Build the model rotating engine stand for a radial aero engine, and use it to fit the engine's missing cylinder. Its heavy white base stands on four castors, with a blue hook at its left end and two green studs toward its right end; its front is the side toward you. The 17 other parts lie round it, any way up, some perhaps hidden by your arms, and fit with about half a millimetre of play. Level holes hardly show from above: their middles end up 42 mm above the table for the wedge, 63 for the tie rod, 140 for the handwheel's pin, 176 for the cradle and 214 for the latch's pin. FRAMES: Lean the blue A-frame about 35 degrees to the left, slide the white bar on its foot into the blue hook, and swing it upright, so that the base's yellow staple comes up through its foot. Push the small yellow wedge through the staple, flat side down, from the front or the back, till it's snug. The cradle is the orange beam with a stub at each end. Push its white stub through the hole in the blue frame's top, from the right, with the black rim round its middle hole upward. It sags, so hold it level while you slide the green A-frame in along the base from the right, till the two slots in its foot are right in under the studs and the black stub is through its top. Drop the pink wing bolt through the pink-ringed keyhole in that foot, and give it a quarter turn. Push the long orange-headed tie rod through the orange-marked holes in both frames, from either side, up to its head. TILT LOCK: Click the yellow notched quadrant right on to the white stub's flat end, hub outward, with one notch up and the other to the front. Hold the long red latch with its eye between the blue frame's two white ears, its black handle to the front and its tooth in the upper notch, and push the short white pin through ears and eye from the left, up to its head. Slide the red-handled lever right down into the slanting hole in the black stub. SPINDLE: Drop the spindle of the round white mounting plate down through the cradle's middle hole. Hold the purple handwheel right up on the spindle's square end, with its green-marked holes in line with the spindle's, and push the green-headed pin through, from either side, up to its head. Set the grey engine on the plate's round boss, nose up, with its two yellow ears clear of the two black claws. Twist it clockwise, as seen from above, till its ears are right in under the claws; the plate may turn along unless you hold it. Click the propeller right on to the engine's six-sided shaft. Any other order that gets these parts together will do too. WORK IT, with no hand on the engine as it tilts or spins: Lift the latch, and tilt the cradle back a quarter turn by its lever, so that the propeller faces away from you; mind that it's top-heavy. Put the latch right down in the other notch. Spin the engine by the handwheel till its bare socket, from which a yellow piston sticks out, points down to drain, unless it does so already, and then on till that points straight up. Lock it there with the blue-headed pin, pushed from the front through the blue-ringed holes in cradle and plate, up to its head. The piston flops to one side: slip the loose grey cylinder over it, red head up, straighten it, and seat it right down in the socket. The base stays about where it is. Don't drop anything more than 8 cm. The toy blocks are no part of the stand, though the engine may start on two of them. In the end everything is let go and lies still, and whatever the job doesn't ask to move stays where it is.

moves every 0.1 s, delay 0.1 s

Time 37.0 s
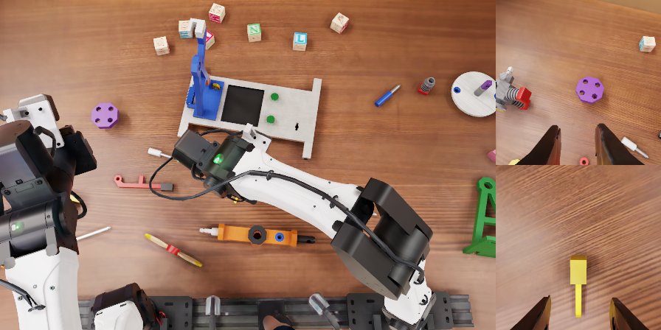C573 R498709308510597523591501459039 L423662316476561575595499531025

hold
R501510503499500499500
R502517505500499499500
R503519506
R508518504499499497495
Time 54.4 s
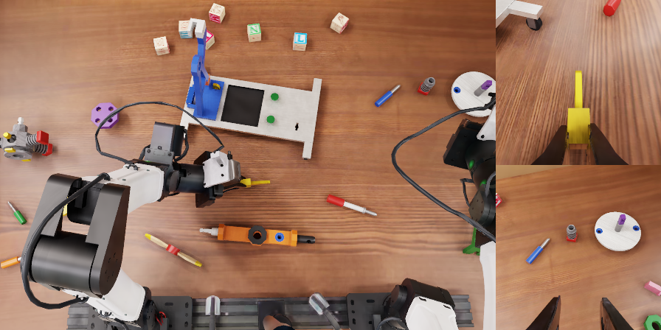C573 R596665321521562575596500473026 L499712308586551506509497400013

L501491506504500499490
L501494504
L501497501
hold
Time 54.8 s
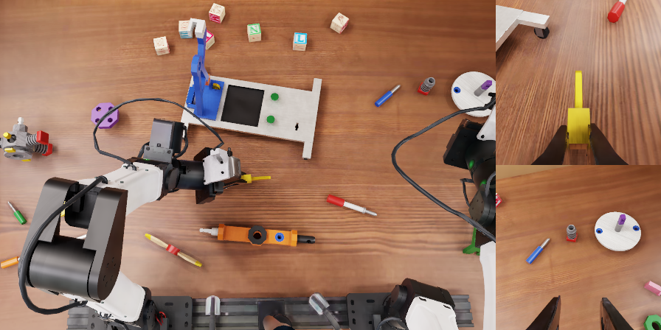C573 R596665321521562575596500473026 L499710309586551508509499400013

hold
hold
hold
L500486501499499502490
L500473501498497503490
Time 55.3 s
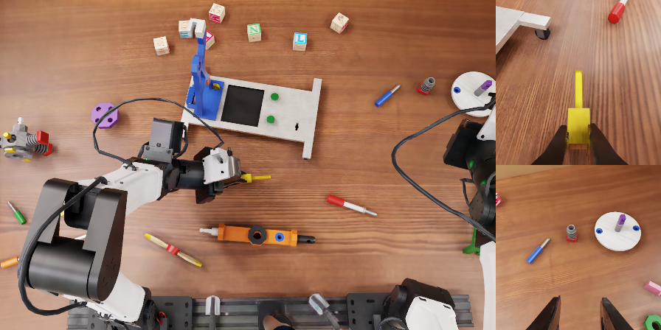C573 R596665321521562575596500473026 L499710308586551507510497401013

L497465510492486513490
L493466517485475522490
L487481525483464527490
L481496532484456529490
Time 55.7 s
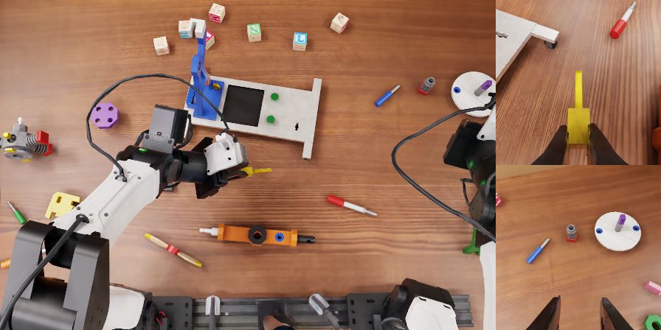C573 R596665321521562575596500473026 L500696311575565514525491404013

L476509533485452527490
L473512533488451524490
L472511536493450520490
L473511536496449518490
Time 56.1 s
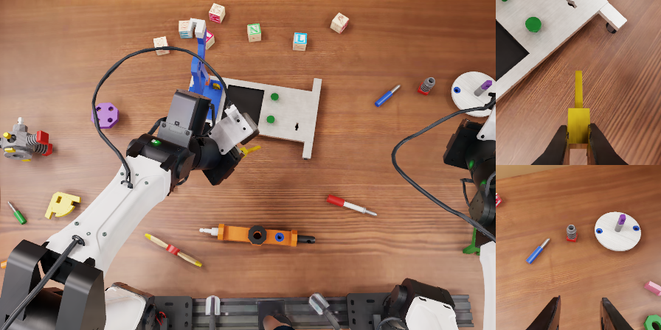C573 R596665321521562575596500473026 L495695321544583534570493428013

L474513535500449515490
L474512535504450514490
L475510534507452511490
L477507533510454509490
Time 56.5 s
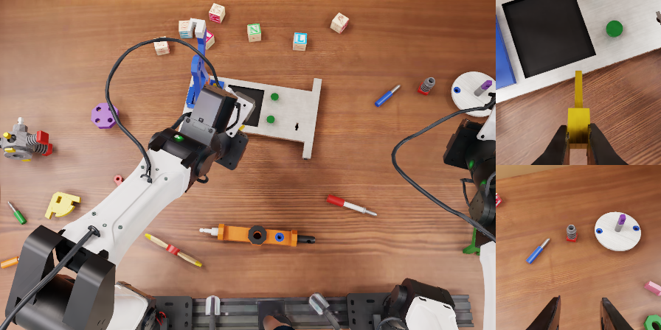C573 R596665321521562575596500473026 L492697329519585548592502460013

L479506530513456506490
L481505528515458505490
L482506525516461504490
L483506523517464503490
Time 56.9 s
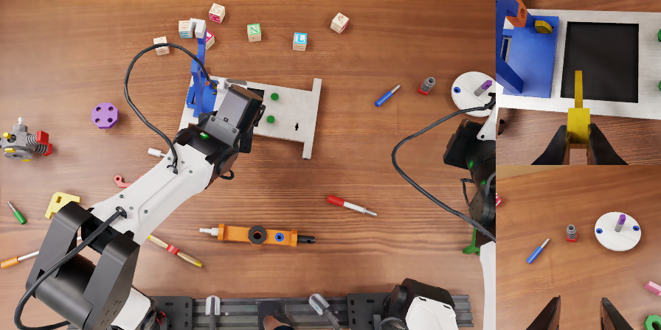C573 R596665321521562575596500473026 L490698338496578562600507498013

L485508520519466502490
L486509518519468502490
L488512515518471502490
L488514514517474501490
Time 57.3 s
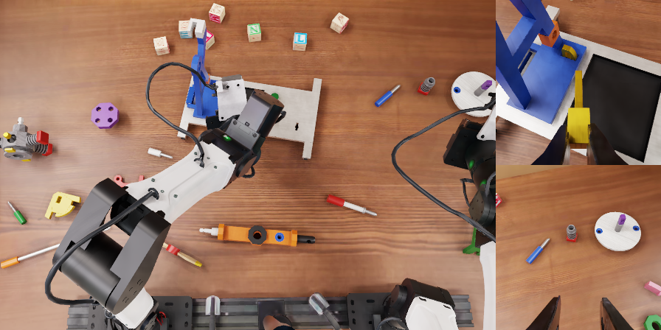C573 R596665321521562575596500473026 L490701344478566572596502527013

L488516513513480502490
L487518512508485503490
L489518509504490504490
L491517508502494504490
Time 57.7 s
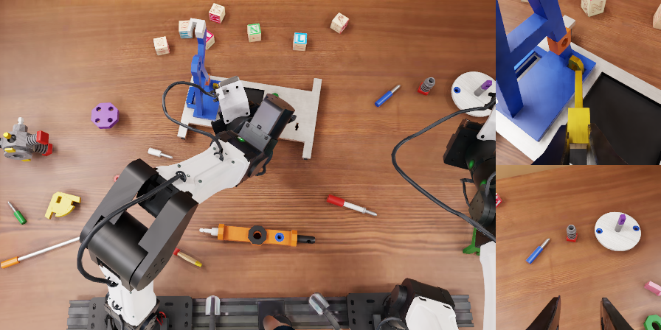C573 R596665321521562575596500473026 L490705348470559575592496540013

L490513505501495505490
L490510503501496505490
L490508502501496505490
L489507502500496505490
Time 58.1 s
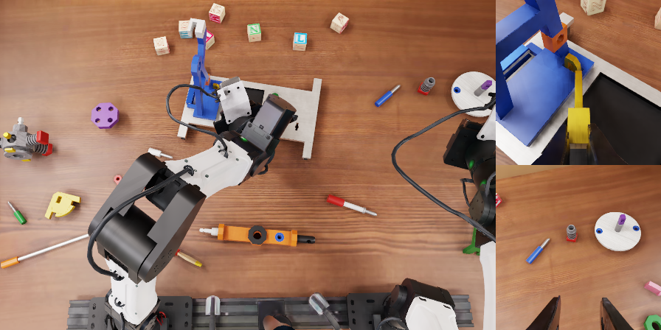C573 R596665321521562575596500473026 L490706349470558576591495540013

L488509501499496506490
L489508501500496506490
L491507499499497505490
L493503500500498503490
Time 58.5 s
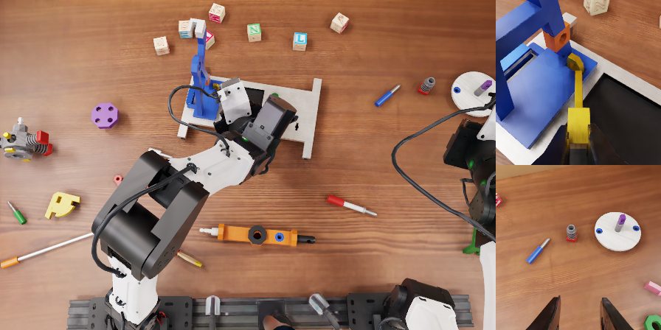C573 R596665321521562575596500473026 L489708349466557575591498542013

L495501500
L497501500
L497502500
L498502500
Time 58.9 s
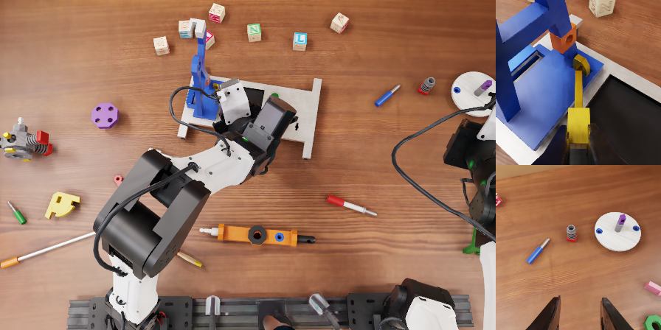C573 R596664321521562576596500473026 L488708349465556575590499543013

L498502500
hold
hold
L500502499
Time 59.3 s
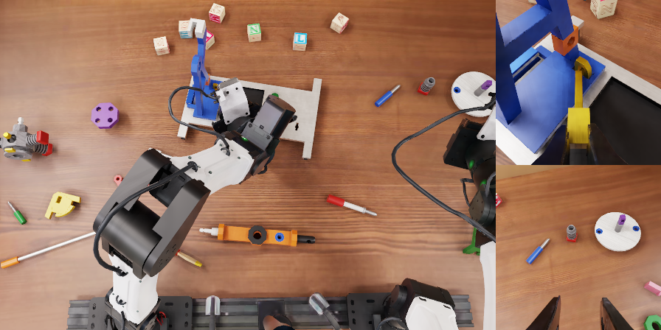C573 R596664321521562576596500473026 L488708349465556575590499543013

L500502499
L500502499
L500501499
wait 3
L500501500
L501501502
L501501503
L501500504
L503498505
L503498506500501501490
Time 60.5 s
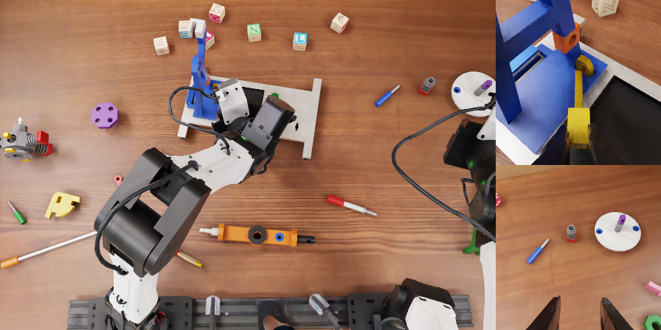C573 R596664321521562576596500473026 L488708349464556574590500544013

L503498506
L503498506
L503498505
L503498505
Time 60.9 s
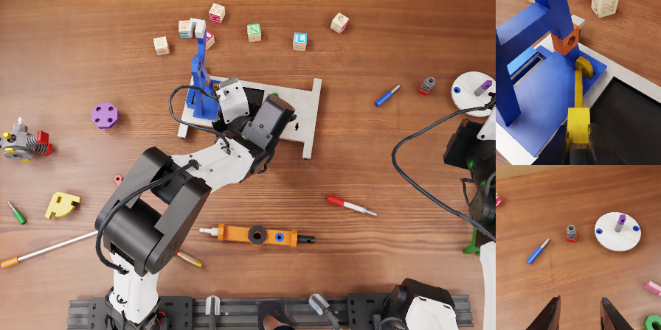C573 R596664321521562576596500473026 L488708350464556574590501543013

L503498504
L503498504
L503498503
L503498502
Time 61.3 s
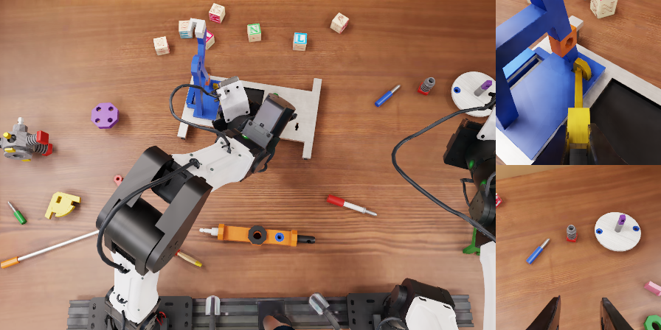C573 R596664321521562576596500473027 L488708350464556574590501543013

L502498502
L502498502
L502498502
L502498502
L502498502
L502498502
L502498502
L502498502
L502498502
L501499502500502499490
L500499501500505499490
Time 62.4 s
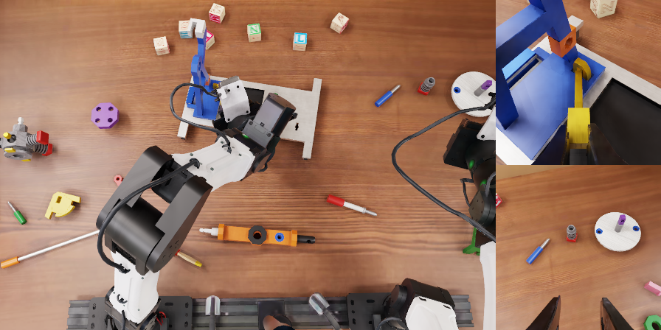C573 R596664321521562576596500473027 L488708350464556574591502542013

L499500501500507499490
L498499500500508498490
L497499500499509497490
L496498500499510497490
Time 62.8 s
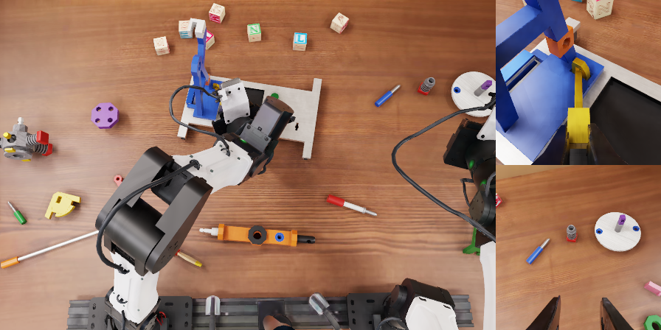C573 R596664321521562576596500473026 L487709350466554577592503539013

L496498500498510497490
L496498500498511497490
L496499500498511497490
L496499500498511497490
